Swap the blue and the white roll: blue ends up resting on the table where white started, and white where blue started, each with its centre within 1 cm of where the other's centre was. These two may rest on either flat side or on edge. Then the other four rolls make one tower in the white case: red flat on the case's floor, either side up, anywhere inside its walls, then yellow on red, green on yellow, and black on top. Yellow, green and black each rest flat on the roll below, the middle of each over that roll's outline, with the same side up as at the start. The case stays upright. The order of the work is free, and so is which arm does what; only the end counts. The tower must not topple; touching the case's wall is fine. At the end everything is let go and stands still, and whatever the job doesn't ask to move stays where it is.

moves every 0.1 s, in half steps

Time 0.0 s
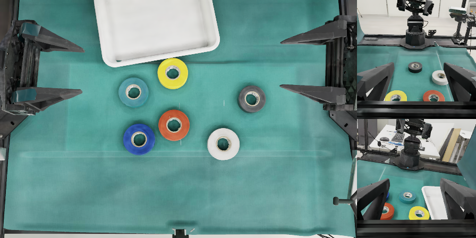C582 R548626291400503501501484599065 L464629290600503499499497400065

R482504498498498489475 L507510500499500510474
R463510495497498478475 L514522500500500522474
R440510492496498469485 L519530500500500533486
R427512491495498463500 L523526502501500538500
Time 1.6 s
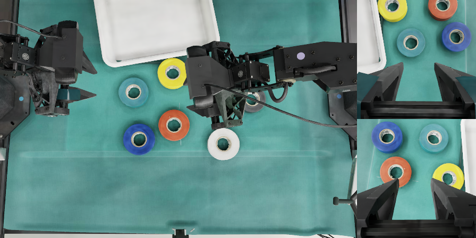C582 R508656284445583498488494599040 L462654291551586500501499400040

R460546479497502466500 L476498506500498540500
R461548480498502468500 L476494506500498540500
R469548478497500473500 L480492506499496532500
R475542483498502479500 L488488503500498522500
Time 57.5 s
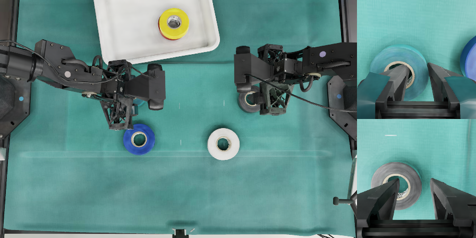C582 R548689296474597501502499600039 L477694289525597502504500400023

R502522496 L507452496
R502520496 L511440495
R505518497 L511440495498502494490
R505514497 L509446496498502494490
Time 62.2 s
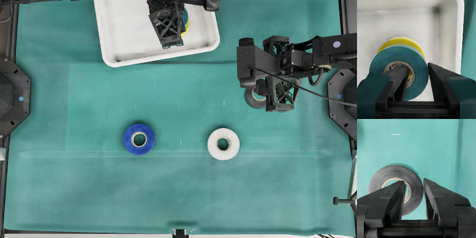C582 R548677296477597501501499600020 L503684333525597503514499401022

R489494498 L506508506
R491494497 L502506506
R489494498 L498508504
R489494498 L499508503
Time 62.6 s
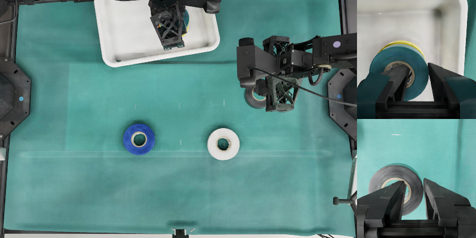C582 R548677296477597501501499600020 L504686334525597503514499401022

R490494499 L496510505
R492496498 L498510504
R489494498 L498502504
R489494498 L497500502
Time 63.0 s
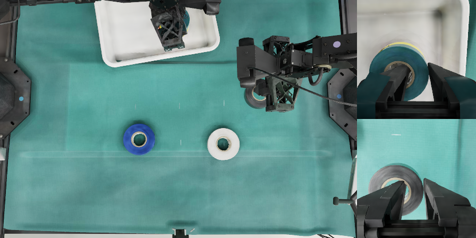C582 R548677296477597501501499600020 L504688334526596503514499401022

R489494498 L493502504
R487492499 L494502502
R488492496 L495500503
R493498497 L493502504
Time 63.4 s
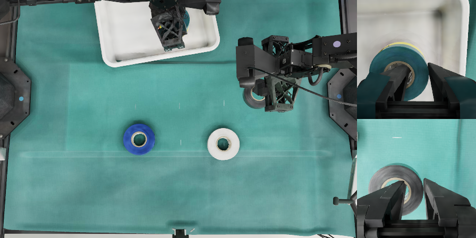C582 R547677295476597501501499600020 L504688334526596503514499401022

L495500503
L494500506
L495502503
L496500505
L495502503
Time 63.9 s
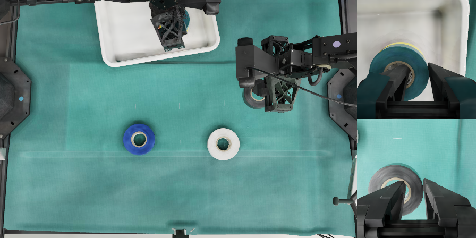C582 R547676295476597501501499600020 L504688334526596503514499401022

L493500504
L496498505
L497500502
L495502503
L496502501
L495500503
L495502503
L496502501
L497498502
L496498505
L495502503
L495502503
hold
L495502503
L495502503
L497500502
L496500505
L497500502
L496502501
L494500502
L494502502
L495502503
L495502503
hold
L497498502500500500518
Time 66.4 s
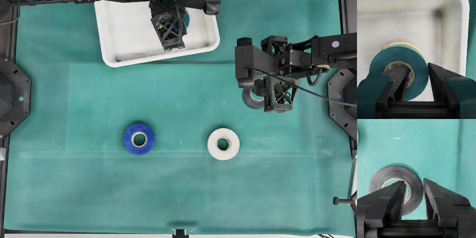C582 R547677295476597501501499600020 L504688334526596503514499401024

L498498504500500500518
L496500501500500500513
L496496501
L497498502
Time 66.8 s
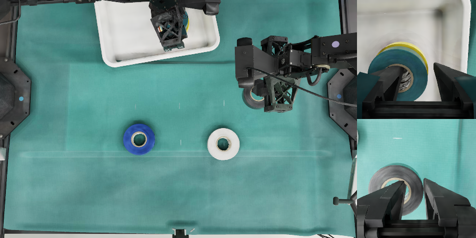C582 R547677295476597501501499600020 L504688334526597503514499401038

L498494504
L497496502
L497496502
L497498502
L497496502
L497494502
L502480503
L508462504
L506434506
L510412508
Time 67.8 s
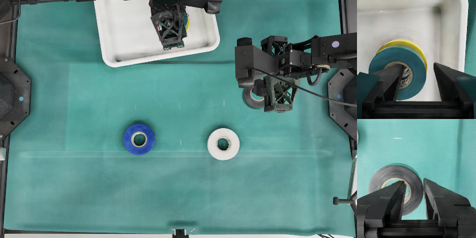C582 R547677295476597501501499600020 L503686333523597501513498401039

L503406486503504493500
L498406468502504492500
L493426445503508491500
L486448423503512493500
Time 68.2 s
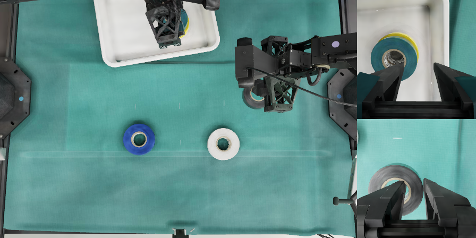C582 R547677295476597501501499600020 L501676329524597501510499401039

L483466416502512496500
L480474415502512496500
L480476418501512494500
L478480419501512494500
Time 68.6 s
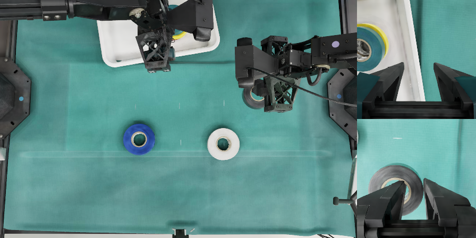C582 R547677295476597501501499600020 L497674315524597500503499400039

L478482419501514494500
L480484418501514494500
R487496513500502500490 L478482419499514496500
R474494529500506500490 L480484418499514496500
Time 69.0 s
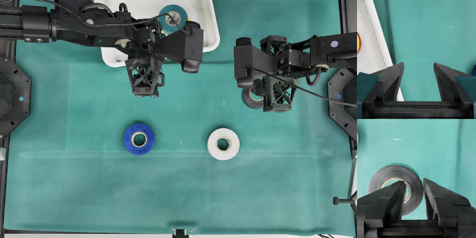C582 R546676296476597501501499600020 L493674301524597498495499400039

R459488546500508500490 L478486419501512497500
R450488559500512500490 L476488416501512497500
R445486562500512500490 L477488417501514494500
R444488561500512500490 L477488417501514494500
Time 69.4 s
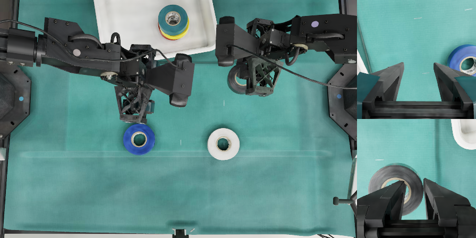C582 R537675305476597503508499600020 L489674288524597496487499401039

R444486561500514500490 L475490418499514496500
R444484561499514503490 L476490420501514497500
R443484563499514503490 L476494420499512496500
R445484565501516502490 L476496420499512496500
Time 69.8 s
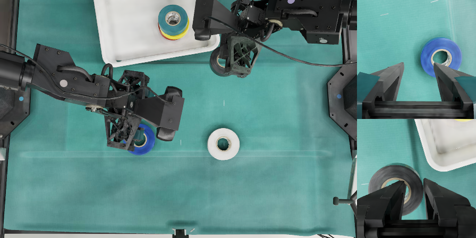C582 R528673315477597504516499599020 L485675275524597495480500402039

R445482565501516502490 L477500422499512496500
R445480562501516502490 L476506423501512497500
R445482565501516502490 L482522436501510497500
R445480562501516502490 L486538449499508498500
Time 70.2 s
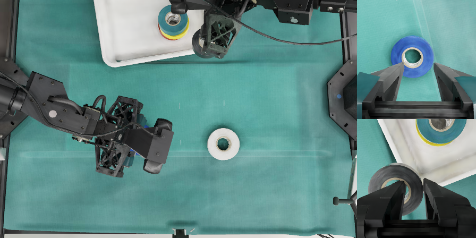C582 R518671325478597506524499597020 L481678263525597493474500403039

R445480565501516502490 L494544473
R446480567501514502490 L495540489
R446484567501514502490 L497526495
R447488566499514503490 L498512497
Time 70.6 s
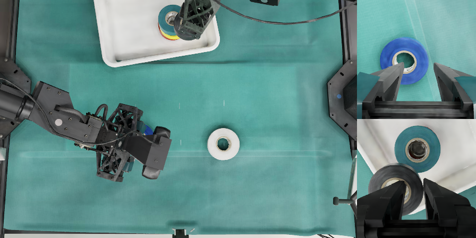C582 R508671335479597508532499595020 L481683261525597493473500404039

R451498561501514504490 L498504497
R461508550499512503490 L497504495
R470508539501508502490 L498504497
R484508523502506503490 L497502495
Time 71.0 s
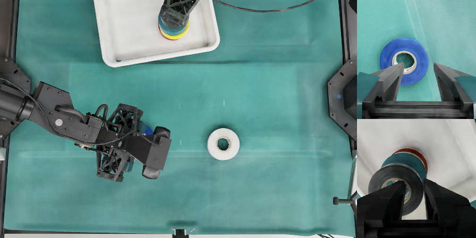C582 R502674343480598509537499593020 L481684261525597493473500404039

R494514513 L498502497
R497512509 L499500496
R502512506 L499502496
R506510506
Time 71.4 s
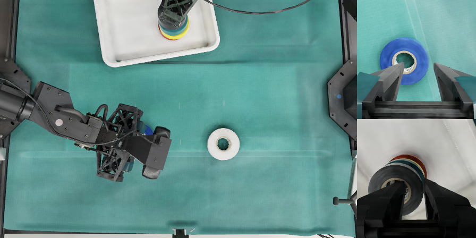C582 R500677343478597510538499593020 L481684261525597493473500404039

R505508504 L498502497
R506506506 L499500496
R505510504 L499500496
R507512503 L498500494
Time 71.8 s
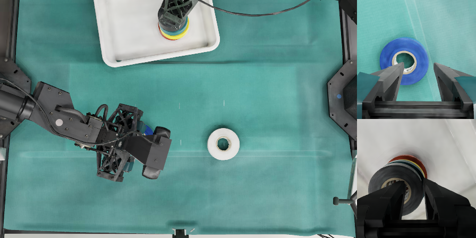C582 R500680344478597510538499593020 L481684261525597493473500404039

R504504502 L499500496
R508500504 L499500496
R508500502 L499500496
R508500502 L499502496
R508500502 L499500496
R508500502 L499500496
R508500502 L499500496
R508500502 L499502496
R508498504
R508498502
R508500502 L498502497
R509498503 L499500496
R508500502 L498502494
R508500502 L499500496
R508500502 L499500496
R507498503 L500498493
R509500503 L499500496
R508498502 L499500496
R509498503 L498500497
R508500504 L498502497
R508498504 L498500497
R508500502
R509502503 L499500496
R508498502 L499500496
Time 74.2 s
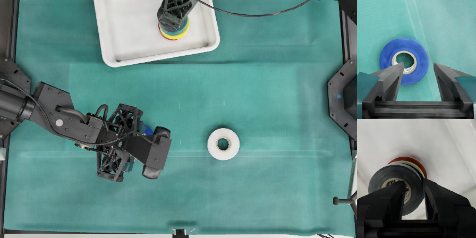C582 R500680344477597510538499593020 L481684261525597493473500404039

R507498503500502500520 L503516493
R508498504500500500520 L505534489
R506498501500500500515 L503536491
R505494504 L499530491
